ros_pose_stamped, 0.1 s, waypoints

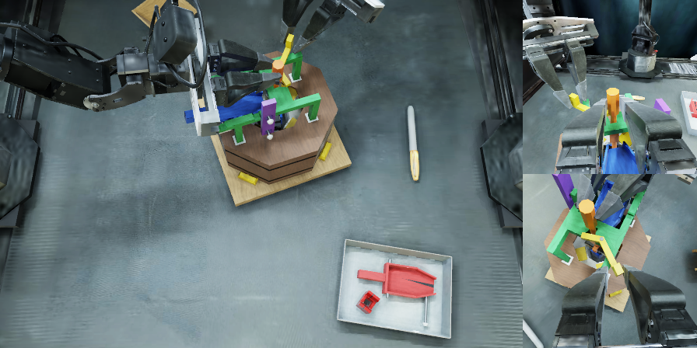R 135 -48 187, -49 50 -71, 70 72 2, 16. L 72 -15 210, 19 -97 -12, -98 -19 1, 13. Camera -247 -8 722, 33 1 -94, 0 -100 0
right_pose: {position: {x: 0.1351, y: -0.0479, z: 0.1869}, orientation: {x: -0.346, y: -0.859, z: -0.150, w: 0.347}}
right_gripper: {position: 0.0162}
left_pose: {position: {x: 0.0725, y: -0.0151, z: 0.2099}, orientation: {x: 0.580, y: -0.474, z: 0.509, w: 0.424}}
left_gripper: {position: 0.0132}

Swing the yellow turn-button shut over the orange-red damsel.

right_pose: {position: {x: 0.1312, y: -0.0599, z: 0.1929}, orientation: {x: -0.406, y: -0.826, z: -0.177, w: 0.349}}
right_gripper: {position: 0.0261}
left_pose: {position: {x: 0.0725, y: -0.0151, z: 0.2039}, orientation: {x: 0.590, y: -0.478, z: 0.498, w: 0.418}}
left_gripper: {position: 0.0000}
